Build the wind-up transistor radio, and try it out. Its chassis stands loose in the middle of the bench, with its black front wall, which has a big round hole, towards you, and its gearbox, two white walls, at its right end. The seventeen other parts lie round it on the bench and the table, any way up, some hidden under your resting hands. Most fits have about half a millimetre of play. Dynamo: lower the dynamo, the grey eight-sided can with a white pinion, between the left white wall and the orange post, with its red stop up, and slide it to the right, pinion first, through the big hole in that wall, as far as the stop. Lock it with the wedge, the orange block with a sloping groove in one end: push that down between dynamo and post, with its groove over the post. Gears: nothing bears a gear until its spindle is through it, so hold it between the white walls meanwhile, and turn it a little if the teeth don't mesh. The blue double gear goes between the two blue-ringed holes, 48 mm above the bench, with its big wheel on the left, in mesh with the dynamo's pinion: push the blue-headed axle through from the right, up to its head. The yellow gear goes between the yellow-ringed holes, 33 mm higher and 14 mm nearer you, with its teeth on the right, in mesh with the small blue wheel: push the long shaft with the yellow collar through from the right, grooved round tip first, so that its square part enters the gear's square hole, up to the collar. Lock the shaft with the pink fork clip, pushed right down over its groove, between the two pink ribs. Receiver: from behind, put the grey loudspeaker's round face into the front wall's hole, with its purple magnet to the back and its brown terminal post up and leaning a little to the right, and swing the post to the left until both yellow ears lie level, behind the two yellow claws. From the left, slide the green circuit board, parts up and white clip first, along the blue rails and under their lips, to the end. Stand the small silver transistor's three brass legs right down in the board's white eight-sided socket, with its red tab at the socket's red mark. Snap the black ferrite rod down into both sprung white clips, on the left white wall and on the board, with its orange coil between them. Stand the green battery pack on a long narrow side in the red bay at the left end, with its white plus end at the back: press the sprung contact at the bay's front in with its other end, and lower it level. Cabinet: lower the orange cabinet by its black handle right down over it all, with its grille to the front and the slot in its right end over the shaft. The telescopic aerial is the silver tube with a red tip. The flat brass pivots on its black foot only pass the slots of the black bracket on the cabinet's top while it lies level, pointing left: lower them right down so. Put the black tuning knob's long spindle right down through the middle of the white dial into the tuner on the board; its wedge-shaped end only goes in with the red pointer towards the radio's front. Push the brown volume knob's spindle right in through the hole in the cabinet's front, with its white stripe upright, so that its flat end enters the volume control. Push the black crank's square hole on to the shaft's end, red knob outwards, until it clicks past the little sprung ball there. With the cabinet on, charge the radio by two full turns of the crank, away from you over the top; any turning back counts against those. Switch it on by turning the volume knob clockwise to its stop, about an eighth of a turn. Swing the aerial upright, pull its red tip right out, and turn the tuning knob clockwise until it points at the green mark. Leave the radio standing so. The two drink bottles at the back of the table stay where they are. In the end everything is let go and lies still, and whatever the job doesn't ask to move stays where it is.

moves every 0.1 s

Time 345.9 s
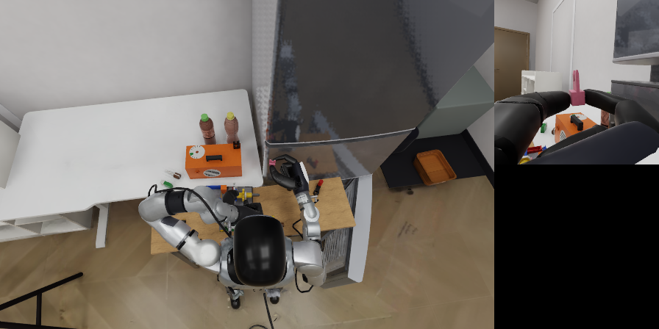C562 R525717361413463532536497593013e558737271 L494716328491560580561567457034e439671306

R500517498484495518492 L506518498501508509500
R500520498483495519492 L506515501501507507500
R497520496483494519492 L505512503501505505500
R495518495484493519492 L504511504501504505500
R494519494484493519492 L504511504501504504500
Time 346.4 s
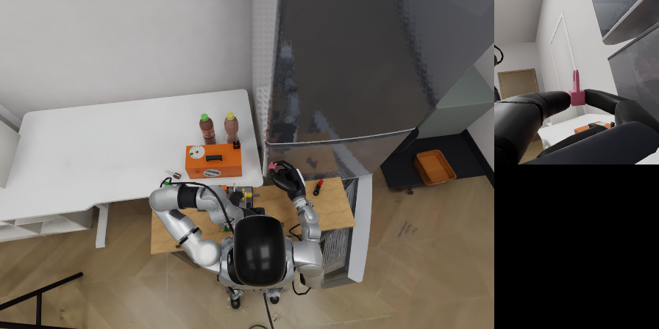C562 R524723360422449536526526593013e556738269 L497721329494558581551572452034e444672312

R492519493483493519492 L505511505500503504500
R490518491483492519492 L503507504
R488517490484491519492 L500504502
R487515488484491520492 L498501501
R486514487484491520492
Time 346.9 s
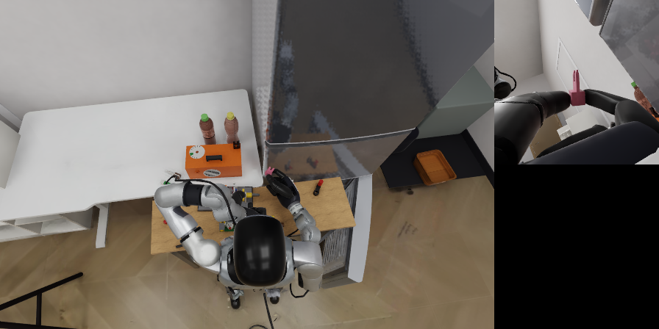C562 R521729356432439541507550586013e554738267 L498723330494558581548573451034e447673314

R484512485484490520492
R483510485484490520492
R482508484484490521492
R481507483485489521492
R480505481485489521492
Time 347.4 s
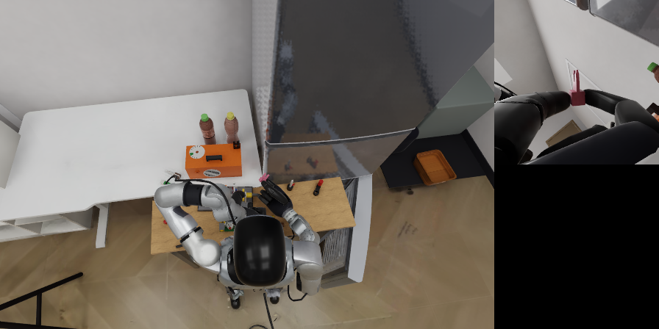C562 R516731351442432546485564575013e552737264 L498723330494558581548573451035e447673314

R480504480485488521492
R479500479485488522492e499498492
R478497478486487522492
R479494477487487523492
R479494477487487522492
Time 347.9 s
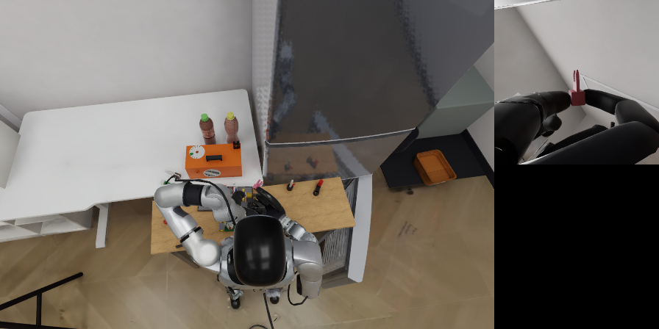C562 R510731343455427552455569557013e552736262 L498723330494558581548573451035e447673314

R484495482490490517492
R487494484492492514492
R488494486493493513492
R489494486493493512492
R489494487494493512492
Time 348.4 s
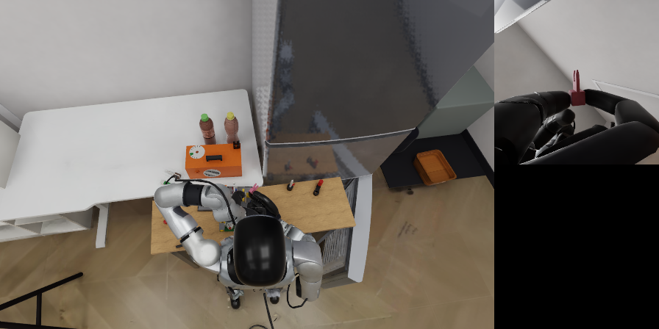C562 R507729338461426555441566547013e551736260 L498723330494558581548573451035e447673314

R490495488494493511492
R492497491495495509492
R495500495497497505492
R498503499498499501492
R498504500498500500492
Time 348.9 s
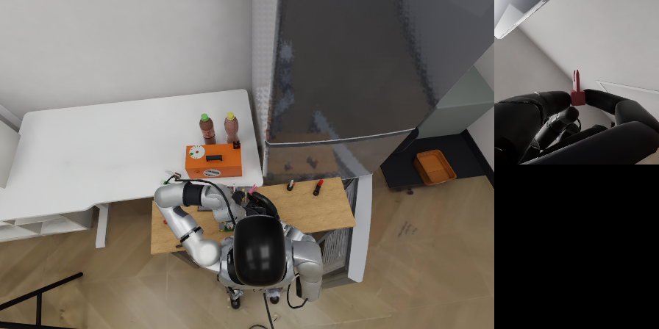C562 R506728337463425555437564544013e551736260 L498723330494558581548573451035e447673314

R498503499
R497501497
R496500496498498503492
R496499496498498503492
R496500496498498503492
R497499497499499503492
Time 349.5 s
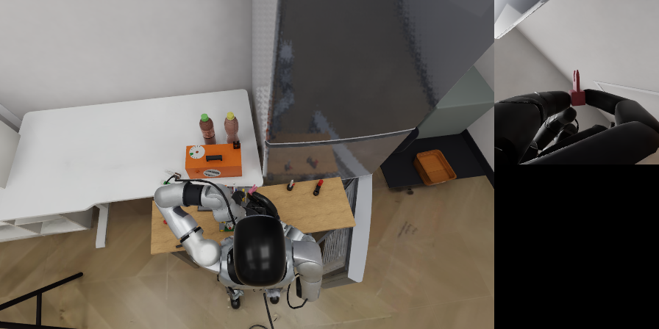C562 R506729337462427556439565544013e551736260 L498723330494558581548573451035e447673314

R498499498
R498500498
hold
hold
hold
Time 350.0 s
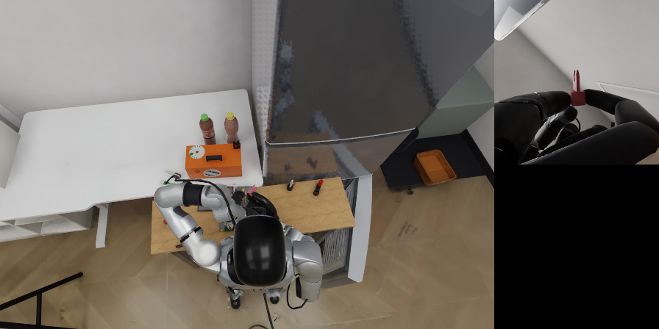C562 R505729337463426556437564544013e551736260 L498723330494558581548573451035e446673314

hold
hold
hold
R501498501502497494492 L500500499499500493500
R502496501505495489492 L500499499499500486500
R502495501508494485492 L501499500501499482500
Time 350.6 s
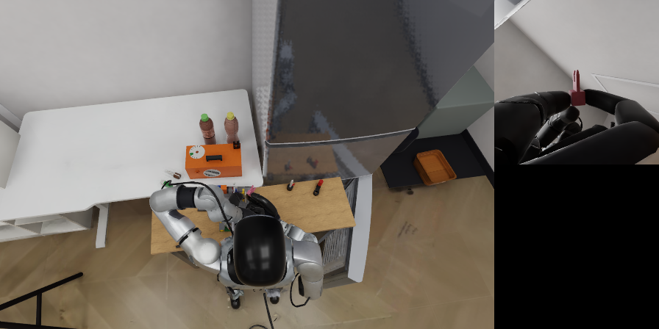C562 R505729336454428552440568542013e554736262 L497725329497561579555567450035e442678312

R503495502510495485492 L503497501504498483500
R503497503509495484492 L504497503506497486500
R503500502508495484492 L505497503505497488500
R501500500505497490492 L506496504505497491500
R500498499503499496492 L506496506504497494500
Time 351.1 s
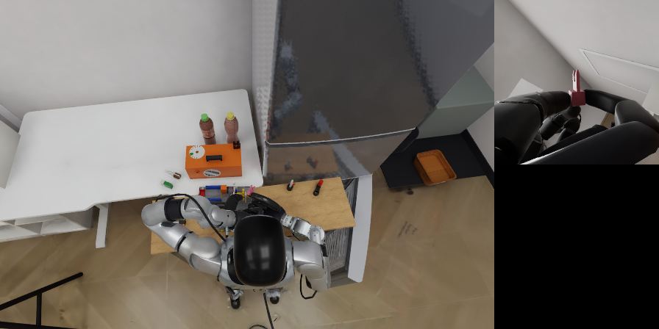C562 R505728336438433540449574545013e560735267 L497726329503557582568559456035e434688306

R500498500 L505496504503498496500e502509504
L503498503e502508504
R502499501
R502499502
R502499502
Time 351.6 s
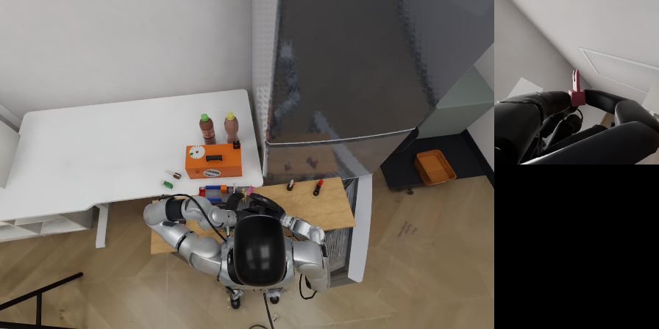C562 R504728336438433540450574545013e560736267 L498725330504555584570558459035e435689306

R502499502
R502499502
R501499501
hold
hold
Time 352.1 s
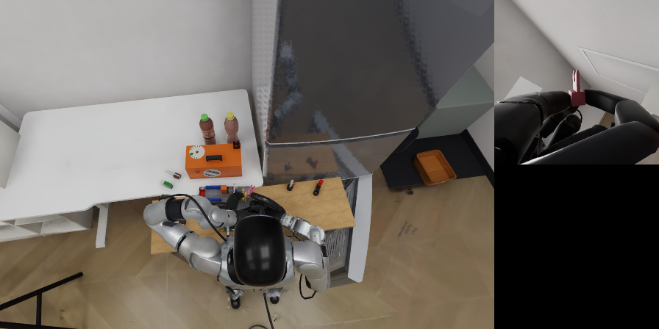C562 R505728336437433540450574546013e560736267 L498725330503555583570558459035e435690307

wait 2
L502502505
L504503509500499501500
L504503511
L502502512
L502501510
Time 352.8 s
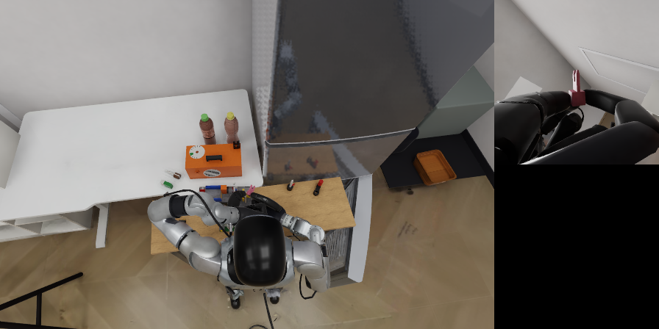C562 R505728336437433540450574546013e560736267 L500726333503556583570558458035e437691309

L503499510
L503499507
L503500508e507505507
L503501508e507506507
L502500508501499501500
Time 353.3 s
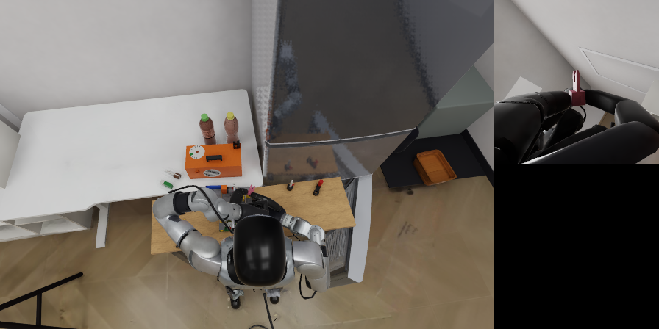C562 R505728336437433540451574546013e560736267 L501727335503557582570557458035e440693312

L499498507
L499499504
hold
hold
hold
hold
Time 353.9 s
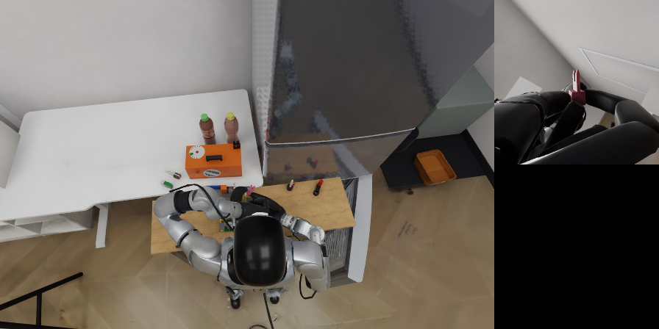C562 R505728336437433540451574546013e560736267 L501726337501557582570558459035e440692312

hold
L500499500501500500462
L500499499501500500462
L501499499500501500484
L501500498500501500484
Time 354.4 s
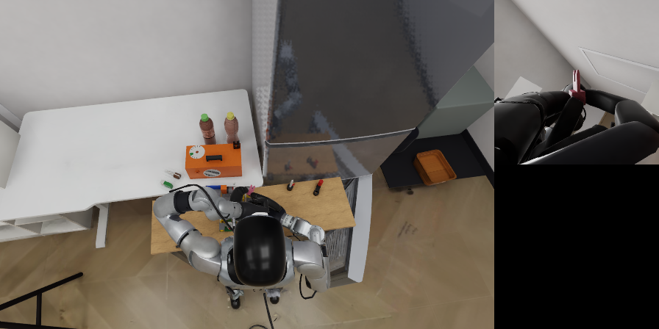C562 R505728336437433540450574546013e560736267 L501726337501555583570559460022e440692312

L501500499500500499484
hold
hold
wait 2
R501501501500500500524
R501501501500500500524
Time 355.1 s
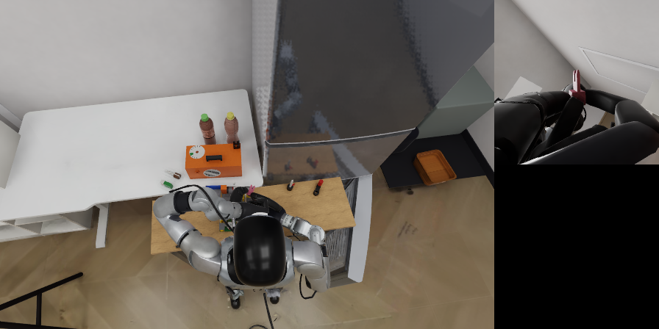C562 R505728336437433539450573546018e560736267 L501726337501556583571558460022e440692312

R500500501500500500514
R500502501499500500506
R505505501
R510507502
R514508503
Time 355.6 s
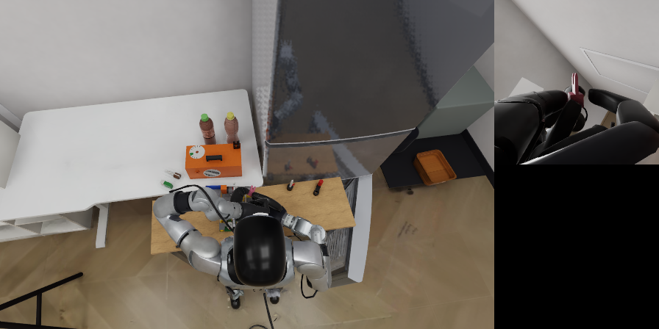C562 R506729337438432539449573546025e561735267 L502726336502556583571558459022e440692312

R516510504
R517510504500501499500 L499497501499499499490
R518511504 L499493501498497497490
R520510506503502494500 L499490502496495494490
R523510508505503490500 L500487502495494492490
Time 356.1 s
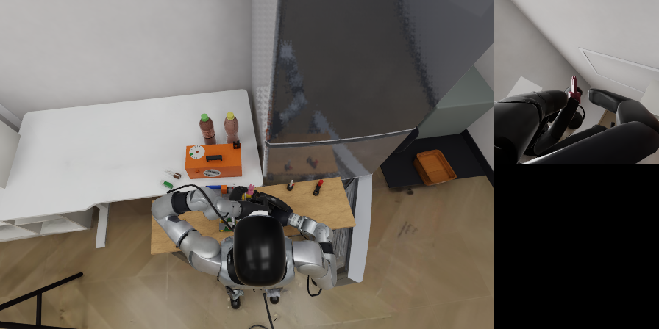C562 R513733338436434539452574547025e565733269 L501724337500557582574555462022e438692311

R526508511508505484500 L500482505493491488490
R528506514510506481500 L499479506491489484490
R528503516512506479500 L498479508489487482490
R528500516513506478500 L499479509489487481490
R529498516513506478500 L499480509489488481490
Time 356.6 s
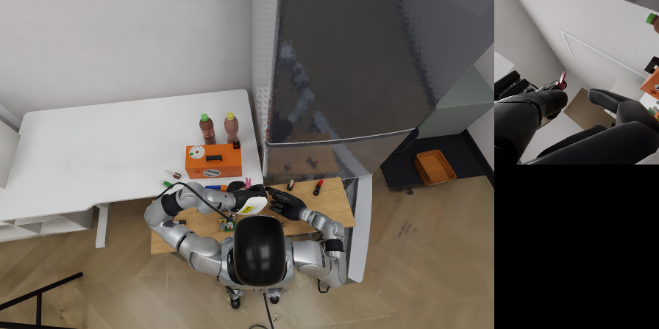C562 R522735343423446535473577558025e571730270 L499718340499566575588536470022e435692306

R530496516513506478500 L499481509490487480490
R531495517513506477500 L498483510490487480490
R532494517514507477500 L499483510491487480490
R532494516514507477500 L498484510491488481490
R534493516514507476500 L498485509491488481490
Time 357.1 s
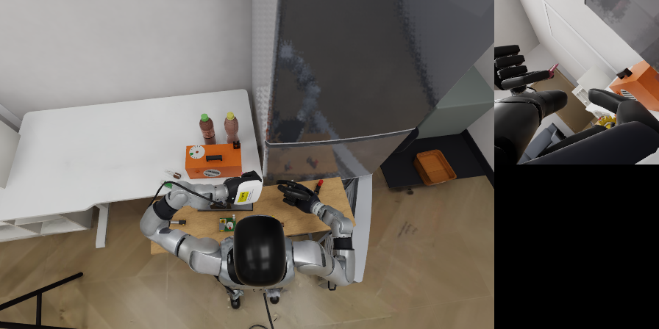C562 R533734348411467532501569573025e577725271 L496714344504577564599506488022e431696300

R534493514514507476500 L497487508491488481490
R535492514514507476500 L497487508491487480490
R536491513514507476500 L497488508491487480490
R537490513514507475500 L498488508491487480490
R537490511514507475500 L497490507492487481490
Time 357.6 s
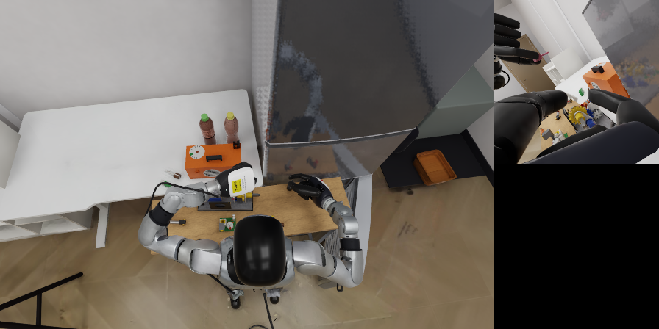C562 R544733352407490534524552582025e580720269 L494713347513583554597479509022e429701294

R537489511515508475500 L498491506492488481490
R537488510515508474500 L498493505492488482490
R538487509515507474500 L499493503492489482490
R539486508515507473500 L499495502492488482490
R539485508515507473500 L499496502492488482490
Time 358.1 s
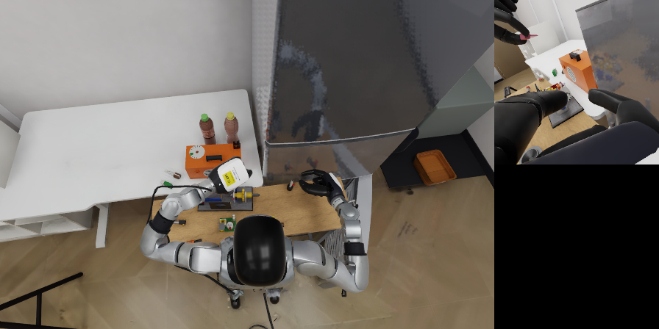C562 R555732353409512540542528587025e582717265 L492714349524586545585459533022e429708288

R538485506515507473500 L499497501493488482490
R538485505515507473500 L499498501493488482490
R539485504515507473500 L499499500493488482490
R538484503515507473500 L498500500493488483490
R537484502515507473500 L498502499492488484490
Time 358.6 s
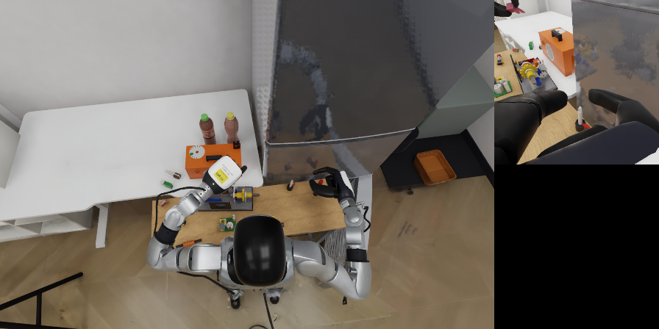C562 R565730353418530548550500586025e581715260 L490717350538583540563445555022e432717281

R536483501515507472500 L499503499492489484490
R535484499515507472500 L500504497493489484490
R534484497514506472500 L500506496493489484490
R533484496514506473500 L502507495493489484490
R533485495514506473500 L503507494493489484490
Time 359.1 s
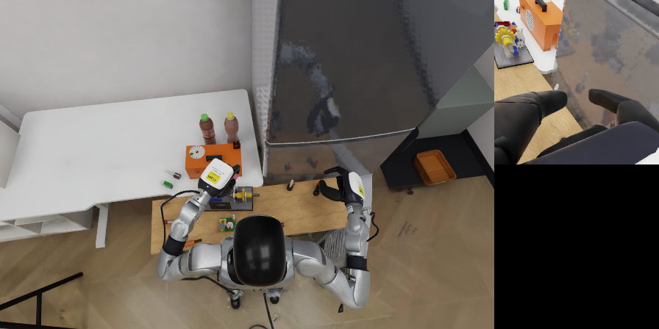C562 R574727352432544559550469581025e578716255 L489722349552577537534442573022e439725273

R533487494514507473500 L504508493493490484490
R531488493513507473500 L505507492493490484490e525518479
R528488492512506473500 L506507492493490483490e528517479
R526489492512506473500 L506507491494490483490
R522490492512506473500 L506510490493491484490
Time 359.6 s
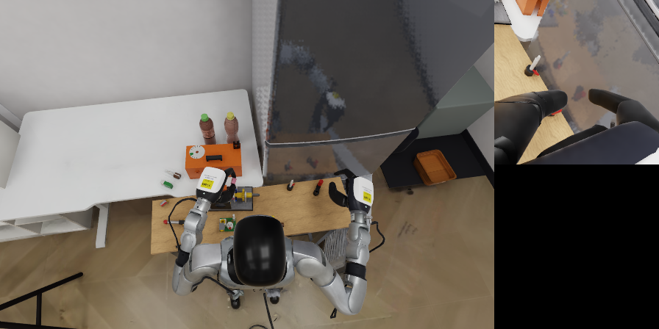C562 R583726349452551571541441570025e574717251 L487729347562568538503449586022e450732263

R519492492512506473500 L507508491494491483490
R508496495507503483500 L508507493495491482490
R500501498502500492500 L509507493495491483490
R499501500 L510503495498495488490e523502486
R503498500500501497500 L507500497499498494490e515502494
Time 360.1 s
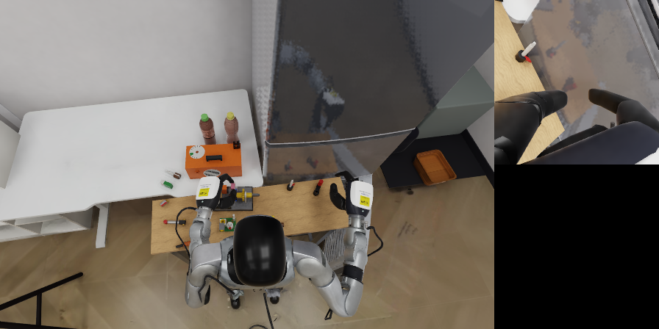C562 R583726348459551576534432565025e572719250 L486736346569558543478461589022e460733255

R505496499501501496500 L505498499
R506496499501502496500 L504498499501501500490
R507495499501502496500 L505497499501501500490
R508496499501502496500 L505495500
R507495499501501496500 L505496500501502500490
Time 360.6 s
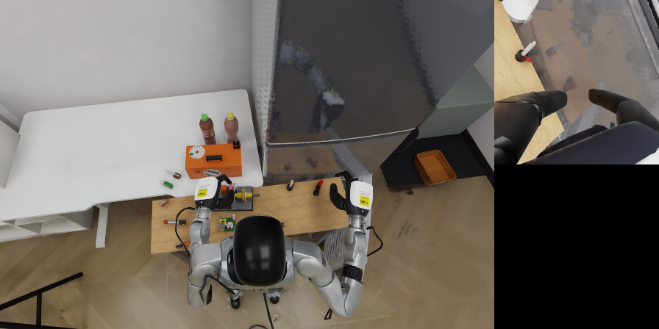C562 R583726348460551576533431564025e572719250 L484739346567560543475463590022e461734255

R505496499501501497500 L505495500501502500490
R503498499 L506492499
L508492498502502499490e506501500
L510491498503502499490e506501499
L511490498503503499490
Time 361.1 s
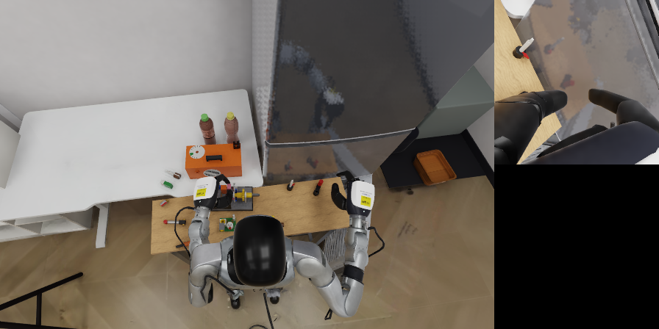C562 R584725347461552577532430564025e572719250 L482740347566561543474464590022e462734256

L511490497503504500490
L512490497503504499490
L510490498503503499490
L507493499503502499490
L503496499
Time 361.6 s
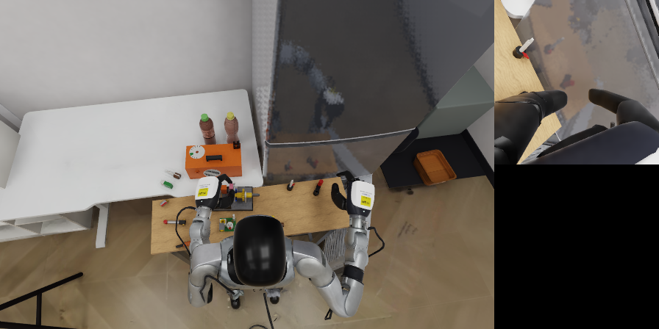C562 R584725347461552577532430564025e572719250 L485738347567560543477462590022e462734256

L501498500
hold
hold
L500503499499498497490
L500507499497497496490
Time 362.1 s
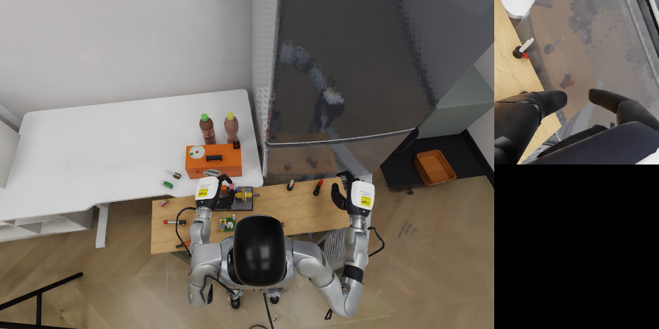C562 R584725347461552577532430563025e572719250 L485738346568559544475462589022e462734255

L500510499496496495490
R500500500 L498512500496496495490
L497513499496495495490
L498513499496495496490
L499511499497496496490
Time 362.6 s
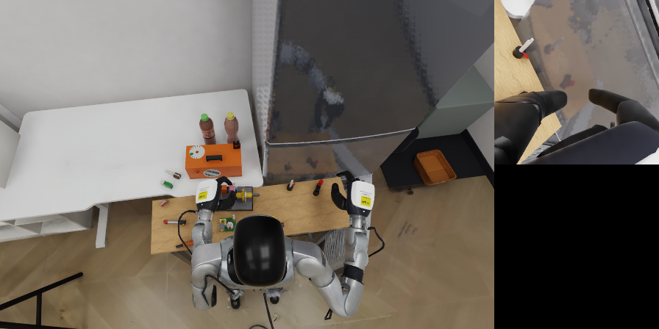C562 R584725347461551577532430563026e572719250 L485741346570555545468467589022e465734253

L499509500497498498490
L499506500
L499504499
L499505499
L500504499
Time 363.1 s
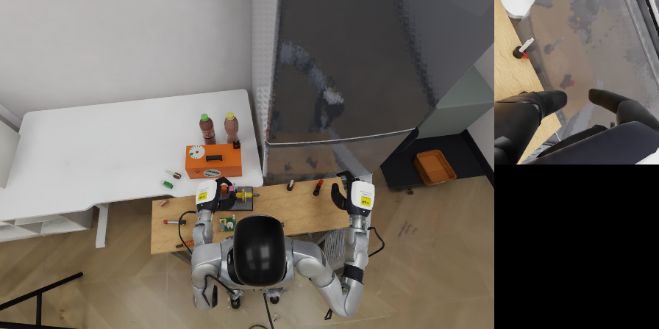C562 R584725347461551577532430563026e572719250 L485742346570555546466469589022e466734253

L500503500
L500502500
L500502499
hold
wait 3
L500503500500501500490
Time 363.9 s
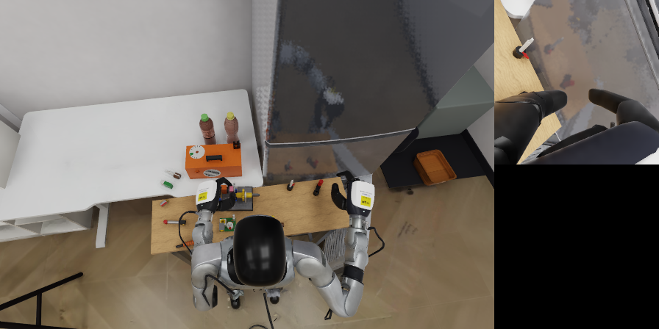C562 R584725347461551577532430563026e572719250 L485743346570555545466471589022e466734253

L499506500499502499490
L498508500498503498490
L498504501499502498490
L499503501
L500504501500501499490
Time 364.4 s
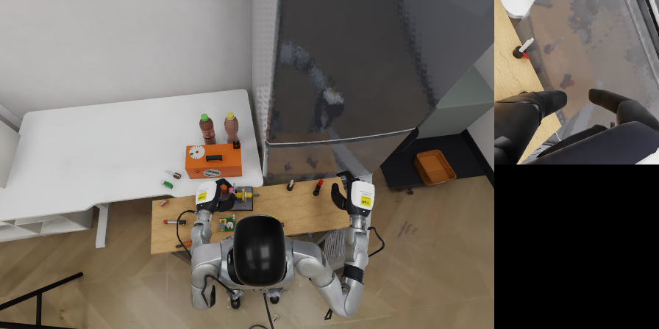C562 R584725347461551577532430563026e572719250 L485746346572555542468473591022e464734253

L499503501
hold
L499498501
L499497501
L499497501
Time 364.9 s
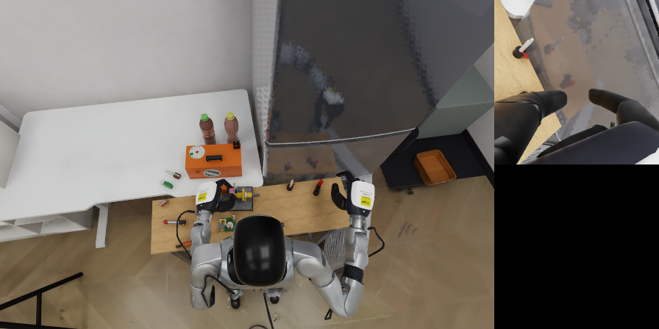C562 R584725347461551577532430563026e572719250 L485747345573555541468474591022e464733253

L499498501
L500498501
hold
hold
hold
L500503500
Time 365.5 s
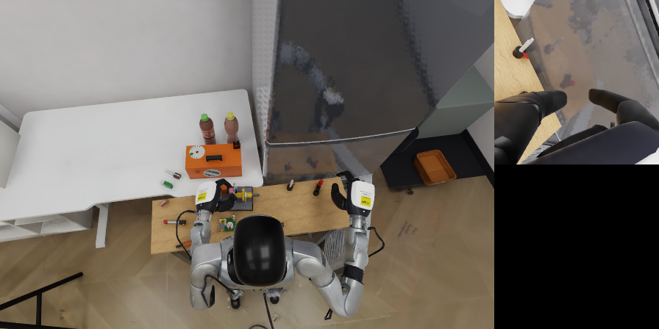C562 R584725347461551577532430563026e572719250 L484747346573555541468473591022e464733254

L500506500501501500490
L502508500
L503509499
L502506499
L502504499
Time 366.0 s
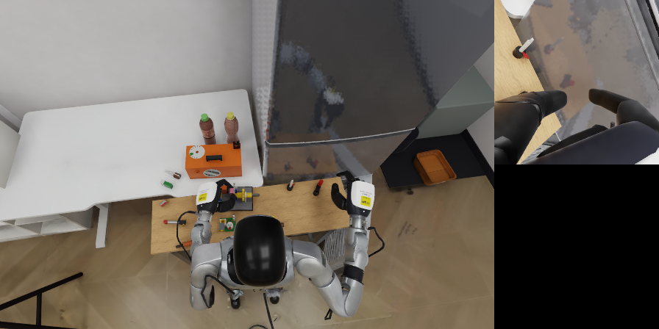C562 R584725347461551577532430563026e572719250 L485749346573554542469472591022e463733253

L501503499
L500503499
L500502499
L500502499
L500502499
hold
L500504499
L500505500
L500507500
L500507500
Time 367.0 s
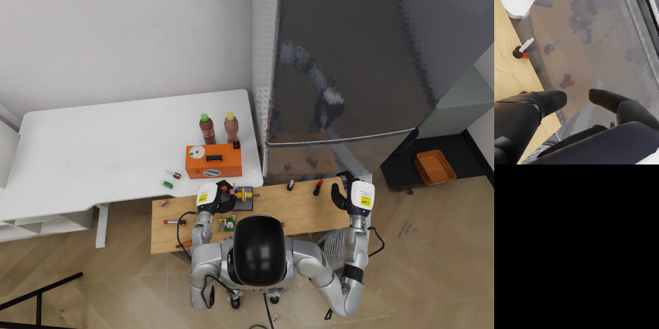C562 R584725347461551577532430563026e572719250 L485751346573554541469473591022e464733253

L500507500
L500507500
L500507499
L500507499
L500505500
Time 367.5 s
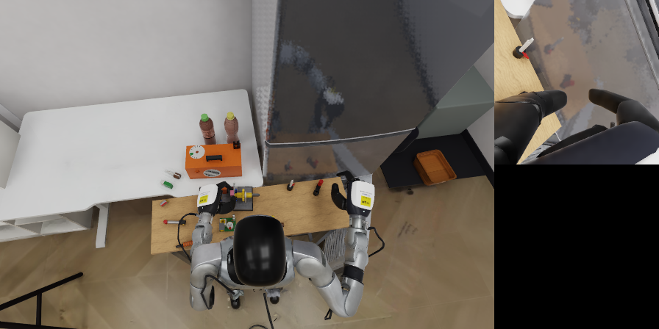C562 R584725347462551577532430563026e572719250 L485753346573554542469472591022e463733253

L500503500
hold
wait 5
L500502500
L500503500
L500502500
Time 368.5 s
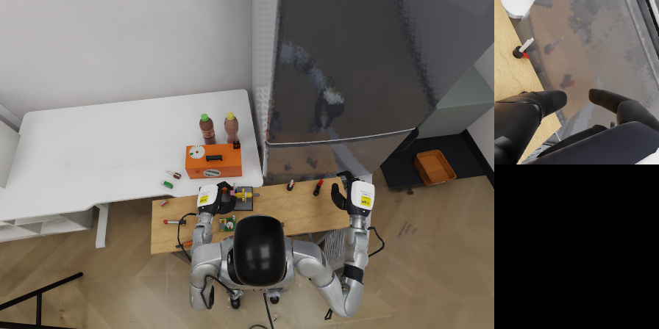C562 R584725347462551577532430563026e572719250 L485754346573554542469472591022e463733253

L500502499
L500502499
L500502499
L499502500
hold
L499502499
L500502499
R500498500498500500507 L499501499499500500537
R500495500497500501507 L499501499499500500537
R494499496491499503506 L499501499499500500524
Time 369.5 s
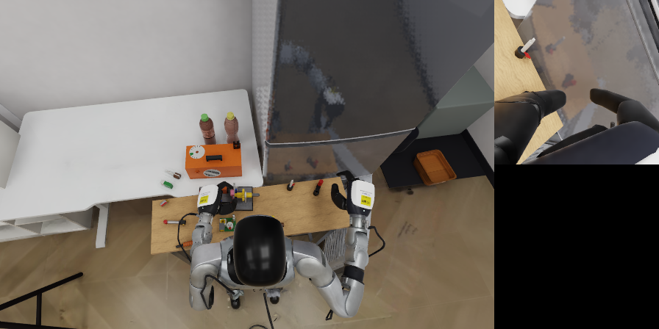C562 R584725347461553576533431565029e572718249 L485755345573555540470473591041e463733253

R488504493486499504500 L500497500501499500507
R481516490485498505500 L500494501501500500505
R478524489487498505500 L500491501501500500505
R477531487488498505500 L500489501501500500505
R480527489490498504500 L500490501501500499505
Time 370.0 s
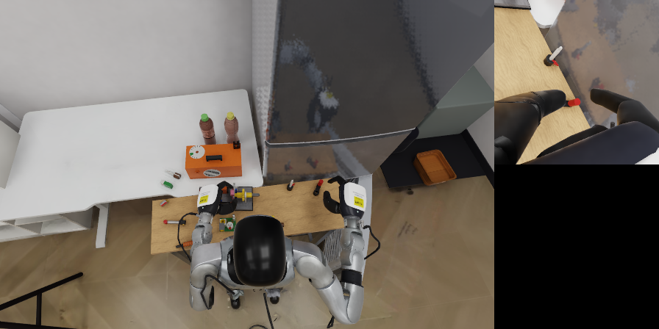C562 R576732342455564563536448578029e571714245 L485753345573555540469474591044e463733253

R480526488490498503500 L500491501
R477528486490498503500 L500491501
R474532484489498504500 L500489501
R478525487492498503500 L500490501
R476524486492498504500 L500490501
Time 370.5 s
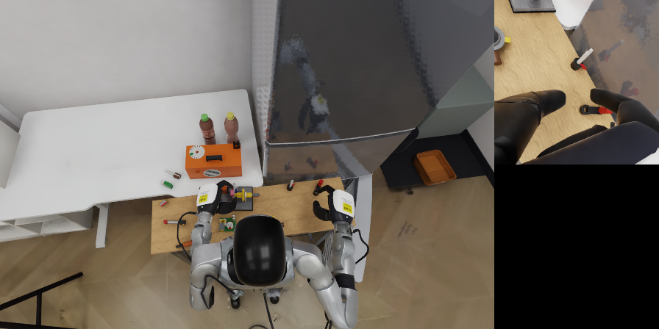C562 R568743337451569554537460584029e568714242 L485751345573555540469474592044e463733253

R473525483492498504500 L500490501
R470527480491498505500 L500489501
R475521485493498503500 L500490501
R473519484493498504500 L500490501
R470519482492498505500 L500490501
